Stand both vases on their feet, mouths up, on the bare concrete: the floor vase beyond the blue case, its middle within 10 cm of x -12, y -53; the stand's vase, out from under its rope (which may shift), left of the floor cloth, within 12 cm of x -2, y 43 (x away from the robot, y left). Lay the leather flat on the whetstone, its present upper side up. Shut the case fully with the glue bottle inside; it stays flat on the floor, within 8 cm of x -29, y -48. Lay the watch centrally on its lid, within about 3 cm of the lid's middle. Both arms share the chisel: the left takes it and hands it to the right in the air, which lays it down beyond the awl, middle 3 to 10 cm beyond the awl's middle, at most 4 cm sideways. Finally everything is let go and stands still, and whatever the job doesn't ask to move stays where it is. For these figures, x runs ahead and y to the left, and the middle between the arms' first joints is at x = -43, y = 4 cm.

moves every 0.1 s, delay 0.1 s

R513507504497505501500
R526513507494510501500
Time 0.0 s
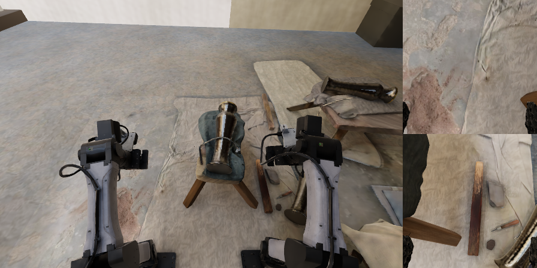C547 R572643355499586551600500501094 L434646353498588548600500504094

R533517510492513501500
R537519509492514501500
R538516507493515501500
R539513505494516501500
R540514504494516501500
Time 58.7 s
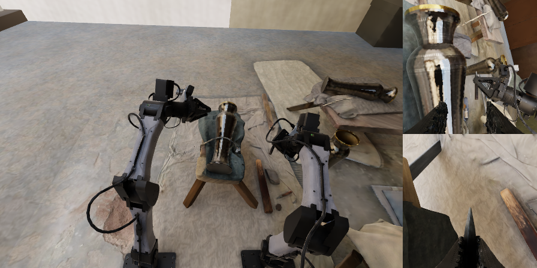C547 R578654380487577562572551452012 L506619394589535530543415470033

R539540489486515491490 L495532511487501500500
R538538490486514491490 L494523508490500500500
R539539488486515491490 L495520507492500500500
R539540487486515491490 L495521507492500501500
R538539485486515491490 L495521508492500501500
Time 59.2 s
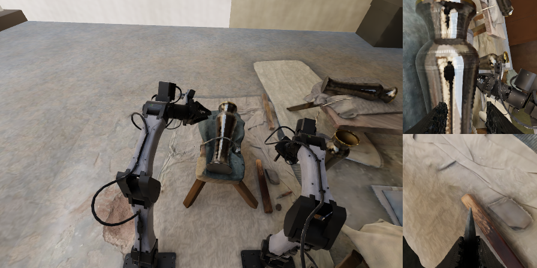C547 R589667378504586551569535436012 L507623395589536526543413475033

R537540484486515490490 L495521508492500501500
R536542483487514490490 L495521508492500501500
R536544481487514490490 L495522508492500501500
R530533484489512492490 L495523508491500501500
R527533485490511492490 L495523508491500501500
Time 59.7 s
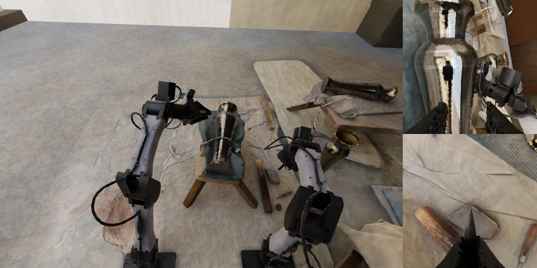C547 R599682374520591538562518424012 L507623394589536526543413474033

R526535484491510492490 L495523508491500501500
R526543480489511492490 L495523509492500501500
R523537482490509494490 L495523509492500501500
R520537484492508495490 L496521508493500501500
R517538484494507495490 L496518507493500500500
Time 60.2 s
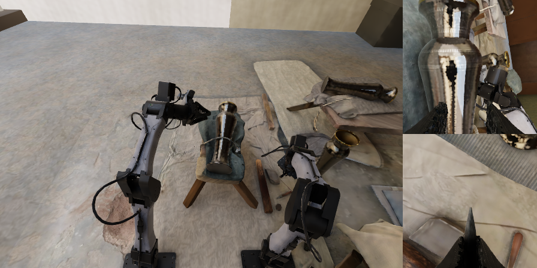C547 R605695371529591528556507418012 L506624395589537526543413476033

R515542483494507495490 L497516506494500500500
R513539484494506496490 L497517507494500500500
R513531489495505497490 L497517507494500501500
R512524492497504497490 L497517507494500501500
R511522492497504498490 L497517507494500501500
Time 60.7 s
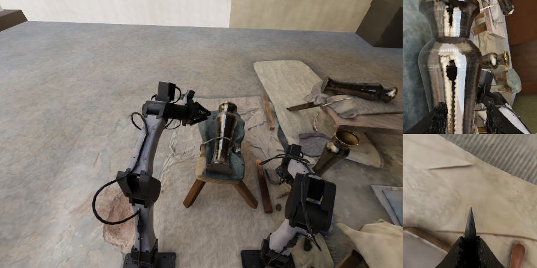C547 R606708368533591524554503416012 L506624395590537525542413476033

R509522490496504498490 L497517507494499501500
R509521489496504499490 L497517507494499501500
R508516489495504499490 L497515506495499500500
R508515488495504499490 L497514505495500500500
R507514488495503499490 L497514505495500500500
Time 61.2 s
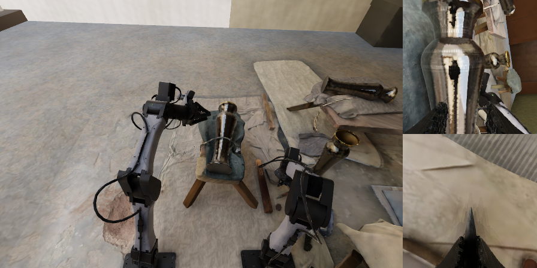C547 R607713369534590525553504416012 L506625395589537525543412477033

R507517487495503499490 L497511504496500500500
R506518486494503500490 L498511504496500500500
R506517487494503500490 L498512504496500500500
R506513487494503500490 L498512504496500500500
R506511487494503500490 L498512504496499501500
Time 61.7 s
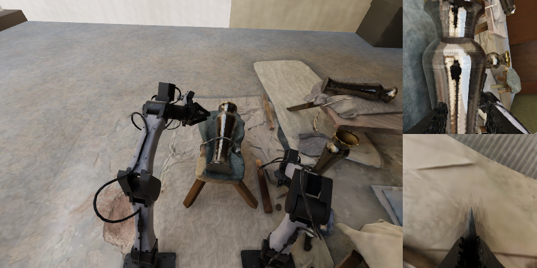C547 R607716369535590526553504416012 L506625395590537525542412478033

R506510486494503500490 L498512505496499501500
R506510486494503500490 L498512505496499501500
R506510485494503500490 L498512505496499501500
R505510485494503500490 L498512505496499501500
R505510485493503500490 L498512504496499501500
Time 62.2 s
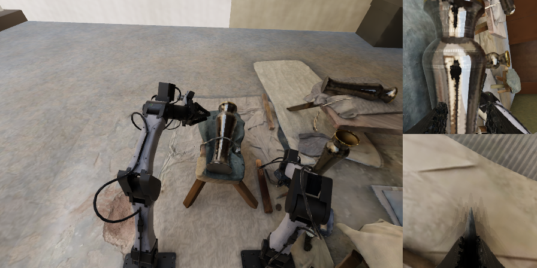C547 R608716370535590527553504416012 L506626395590537525542412478033

R505510485493503500490 L498511504496499501500
R505509485494503500490 L498510504496500500500
R506509485494503500490 L498510503496500500500
R505509485494503500490 L498508503497500500500
R505509485494503500490 L499505501
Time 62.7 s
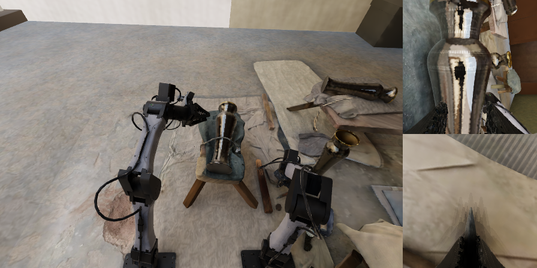C547 R607716369535590526553504416012 L505627396589538524543412479033

R505509485493503500490 L500505500
R506509486493503500490 L500505500
R506509486494503500490 L500505500
R506509486494503500490 L500505500
R506508486494503500490 L500505500
R505508486494503500490 L500505500
R505508486494503500490 L500503500
R506508485493503500490
R505508486493503500490
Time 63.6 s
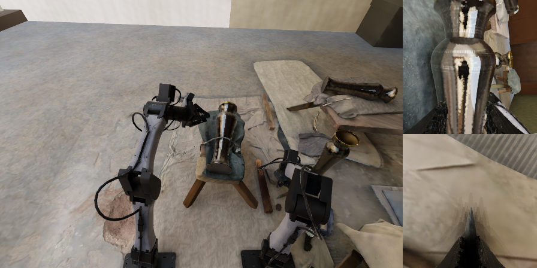C547 R607716369535590526553504416012 L505628396589538524543412481033

R505508485493503500490
R506508486494503500490 L499500500500500500540
R506508486494503500490 L499500500500500500540
R506508486494503500490 L499500500500500500540
R505508486494503500490 L500500500500500500521
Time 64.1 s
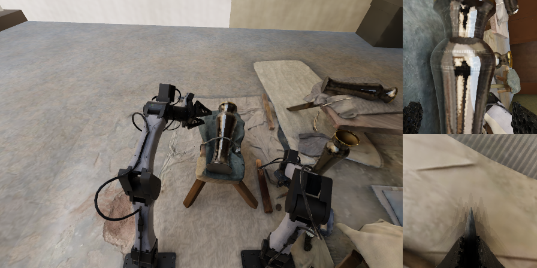C547 R607716369535590526553504416012 L505628396589538524543412481077

R505508485493503500490 L500500500500500500512
R504508486494503500490
R503508487494503500490
R503508487494502501490
R503508487494502501490 L509505497499502501500
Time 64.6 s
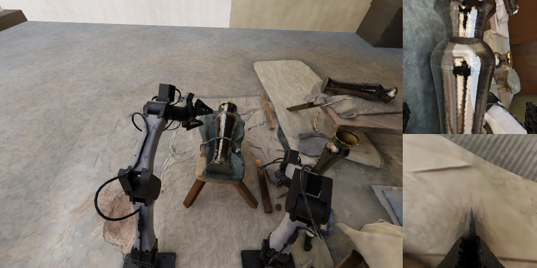C547 R608716369536590526553503415012 L505628396589538524543412481093

R503508488494502501490 L519510493497504501500
R502507488494502501490 L527515489496506502500
R502507488494502501490 L533520487496508502500
R502507489495502501490 L535521487495508503500
R502506489495502501490 L533521489496507503500
R502507489494502501490 L528518492497506503500
R502507489494502501490 L524514492498505503500
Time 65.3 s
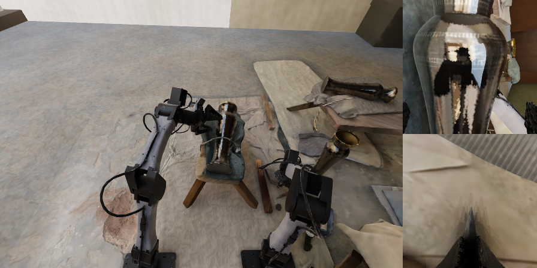C547 R608717369536590525552503415012 L516634392591540513542411482093

R502506489495502501490 L516509495499503502500
R502506489495502501490 L515507495500503502500
R502506489495502501490 L514504495501503502500
R502506489495502501490 L516505495501503502500
R502506489495502501490 L514504495501502502500
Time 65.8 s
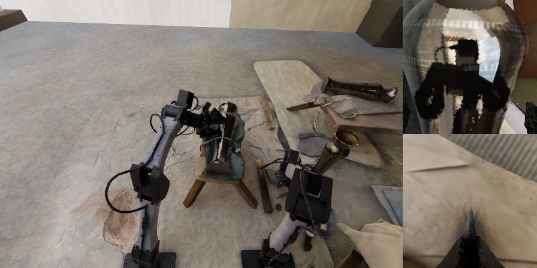C547 R608717369535590525552503415012 L521638391591541508542411483093

R502506489495502501490 L512503495501502502500
R502506489495502501490 L511503496
R501506489495502501490 L512504496500502502500
R500505492496501501490 L514506496500502502500
R498505493496500501490 L513506497500502502500
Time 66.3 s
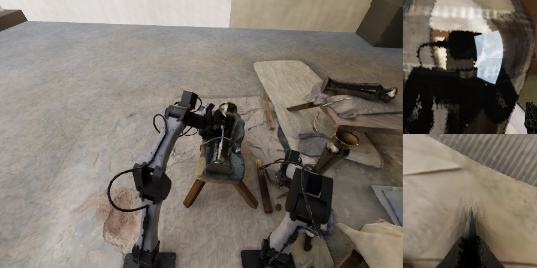C547 R610717368536590524551502414012 L524639390591542505542411482093

R498505493496500501490 L510504496
R498505493496500501490 L507501497
R498505494496500501490 L506500498
R497505494496500501490 L506500498
R497505494496500501490 L506500498
R497505494497500501490 L506500498
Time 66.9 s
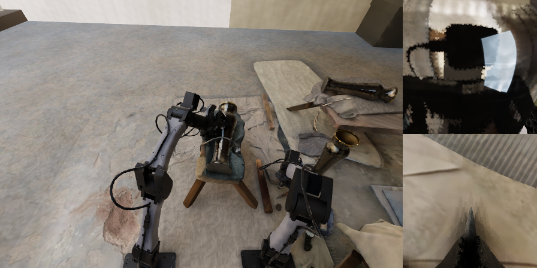C547 R610717368537590524551502414012 L525641390591542504542411482093

R497505494497500502490 L506500498
R497505495497500502490 L506500498
R497505495497500502490 L505500498
R497505495497500502490 L503501499
R497505495497500502490
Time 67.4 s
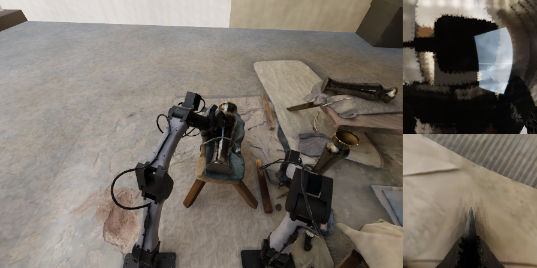C547 R610717368537590524551502414012 L527640389591542503542411482093

R497505495497500502490
R497505495497500502490
R497505495497500502517 L501500500501500501460
R497504495497500501517 L501500500501500501460
R497504495497500501514 L502494499502501499460
R497504495497500501500 L502495499502501499460
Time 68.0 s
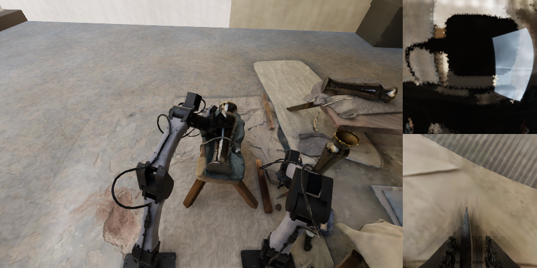C547 R610717368537590523551501414026 L526642389590544504544412483080

R497504495497500501500 L502495499502501499460
R497504495 L502495499
R497505495 L502494499
R497504495 L502495499
R491491492 L502495499
R485477489 L502494499
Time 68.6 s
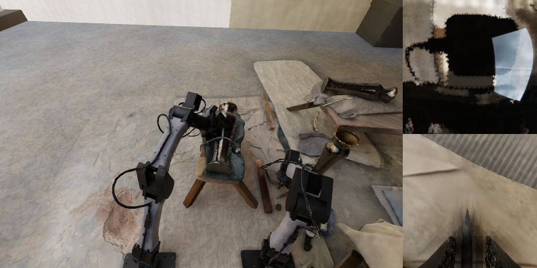C547 R610717368537590523551501414027 L526642389589545504545412483080

R482469487 L502494499
R490451488496494500500 L497480498505498498490
R500434496497489497500 L493465497507494497490
R509434498495482495500 L485457496509491497490
R512444492492477494500 L478449496511488497490
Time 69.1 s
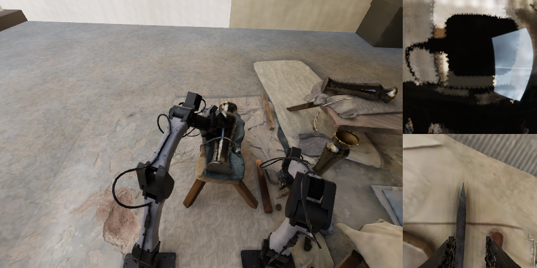C547 R607708362533593514552494415027 L526642389589545504545412483080

R512460483488475495500 L469448495512485497490
R512468481486473495500 L463447493513484496490
R512469484488472495500 L457447493513483494490
R513469487489471495500 L452446495514483493490
R513471488490470496500 L451445497515483493490
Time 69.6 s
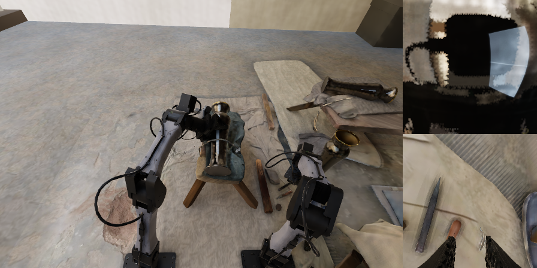C547 R612700354531595504571479433027 L519641387585550517552415488080

R514471488490470496500 L452443498519484492490
R513473488490470497500 L453437496525486492490
R510475495495477497500 L467432496527491491490
R506477501499483496500 L480428498527495491490
R503479506503489495500 L493427499527500490490
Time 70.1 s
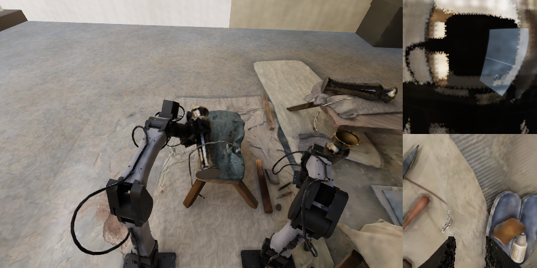C547 R616697347529596496587472459027 L502645386577555530558418502080

R506479502500485496500 L484428497529498491490
R507479502501487496500 L484429497528498491490
R507479504502490496500 L485429497528498491490
R506479507504493495500 L491428497528500490490
R505480509505494495500 L496429497528501490490
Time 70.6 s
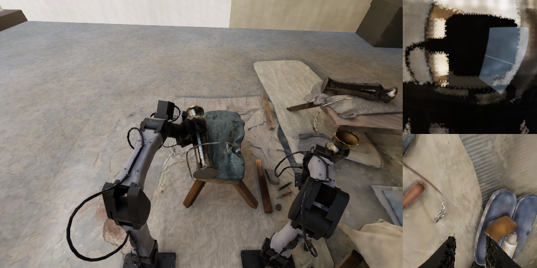C547 R617697345528596494591472469027 L498644386576556534558419503080

R507480503502489496500 L481429495530498491490
R507480503502489496500 L482429496530498492490
R507480504503491496500 L484428496529499492490
R505480507504493495500 L493427497529501491490
R504481509505494495500 L498428496528502491490
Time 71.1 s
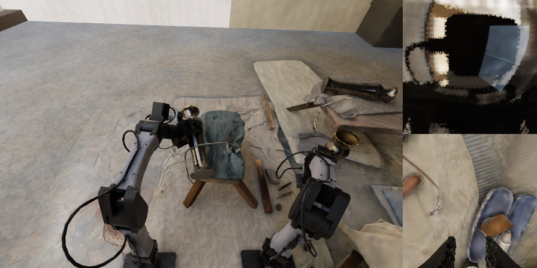C547 R618696344527596493593472475027 L494644386574555538558419504080

R507480503502489496500 L483428495531499492490
R507480503502489496500 L483428495530499492490
R507481504503491496500 L485428495530499492490
R506481507504493496500 L494427496529501492490
R505481507504493496500 L497429495529502493490
